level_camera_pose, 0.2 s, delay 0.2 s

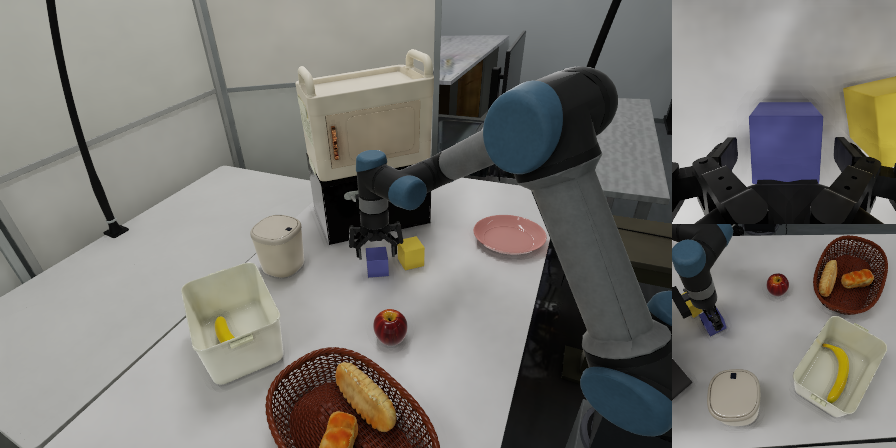R 44 702 941, 0 100 0, 100 0 0, 85. Camera 758, -5 53 85, 100 10 0
R511676485500600500600500500085

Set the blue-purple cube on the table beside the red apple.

R511677485500600500600500500085
